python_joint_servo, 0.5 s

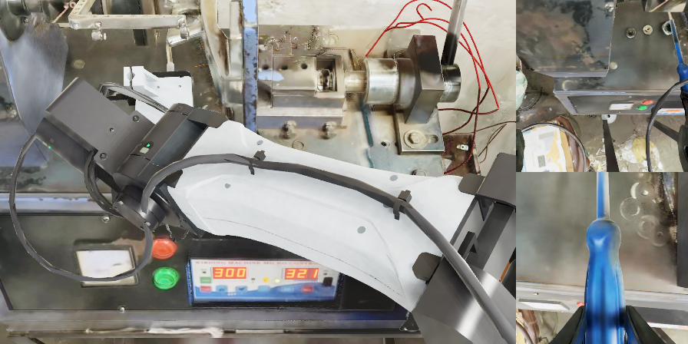R joints 57 110 81 -40 23 47, 296 99 416, 51 6 -86, 9 -100 -1, 24. L joints 12 77 97 -83 5 11, 276 277 629, 46 1 -89, 2 -100 0, 98. Camera 3 17 1019, 43 -2 -90, 0 -100 2
right.servo_j([0.988, 1.926, 1.421, -0.701, 0.404, 0.821])
right.gripper.move(0.024)
left.servo_j([0.216, 1.348, 1.689, -1.450, 0.090, 0.186])
left.gripper.move(0.098)

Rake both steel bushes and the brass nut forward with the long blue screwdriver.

right.servo_j([0.979, 1.933, 1.432, -0.711, 0.420, 0.800])
right.gripper.move(0.000)
